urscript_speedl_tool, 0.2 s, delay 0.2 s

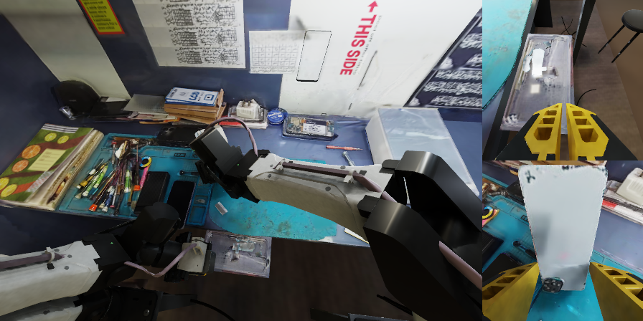R -88 491 313, -29 72 63, 91 0 41, 67. L -110 562 64, 70 71 -8, -9 -1 -100, 4. Camera 560, -4 84 54, 100 5 0

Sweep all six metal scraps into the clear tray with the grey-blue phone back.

speedl(in_tool([-0.040, -0.016, 0.001, 0.00, 0.00, 0.00]), a=5) # right
rq_move(126) # right
speedl(in_tool([-0.021, 0.002, -0.019, 0.04, -0.03, 0.01]), a=5) # left
rq_move(255) # left
